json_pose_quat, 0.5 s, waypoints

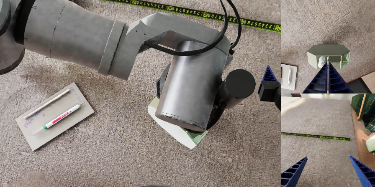R 440 -215 207, 81 13 -58, 17 -99 1, 103. L 321 -18 165, 14 -7 -99, -45 -89 0, 5. Camera 143 27 860, 26 7 -96, 24 -97 0
{"right": {"position": [0.440, -0.215, 0.207], "rotation": [0.036, -0.884, -0.075, -0.459], "gripper": 0.103}, "left": {"position": [0.321, -0.018, 0.165], "rotation": [0.019, 0.970, -0.232, 0.076], "gripper": 0.005}}

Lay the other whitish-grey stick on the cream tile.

{"left": {"position": [0.327, -0.020, 0.277], "rotation": [0.020, 0.969, -0.234, 0.080], "gripper": 0.000}}
